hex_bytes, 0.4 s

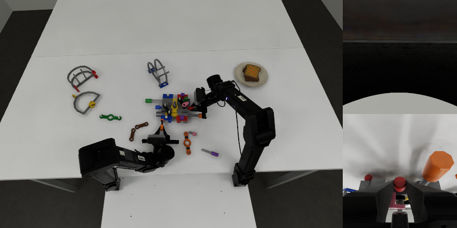R 91 874 520, -65 76 4, -5 0 -100, 20. L -66 874 406, 4 20 98, -100 1 4, 14. Camera 908, -2 87 49, 100 2 0

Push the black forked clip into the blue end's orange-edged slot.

8008008008057FB807FFF7E87F2874800800800FFF
